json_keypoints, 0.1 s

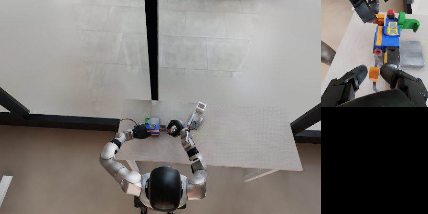R 356 -16 121, -15 76 -64, 99 15 -4, 21, tips -11 68 127, -11 97 125, -47 42 59. L 334 147 110, 39 3 -92, 8 -100 0, 15, tips 5 72 123, 6 94 129, 45 42 56. Camera -99 14 1254, 48 3 -88, 6 -100 1
{"right": {"points": [373.0, -107.0, 197.9, 335.5, -19.3, 122.3, 375.6, -13.1, 120.5], "thumb": [-11.2, 68.3, 127.4], "index": [-11.4, 97.2, 124.9], "middle": [-47.4, 41.9, 59.0]}, "left": {"points": [286.9, 142.6, 220.0, 335.3, 129.1, 109.6, 332.6, 164.0, 109.7], "thumb": [4.9, 72.4, 122.8], "index": [6.1, 94.0, 128.6], "middle": [45.1, 41.8, 55.6]}}

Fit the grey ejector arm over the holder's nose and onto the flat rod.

{"right": {"points": [372.6, -110.9, 200.9, 332.0, -23.5, 125.5, 379.3, -16.5, 123.4], "thumb": [-11.1, 68.6, 127.3], "index": [-11.2, 96.8, 124.7]}, "left": {"points": [286.8, 142.6, 220.0, 334.8, 136.6, 109.7, 333.2, 156.5, 109.7], "thumb": [4.9, 72.6, 122.7], "index": [6.3, 94.7, 128.8], "middle": [45.1, 41.8, 55.5]}}
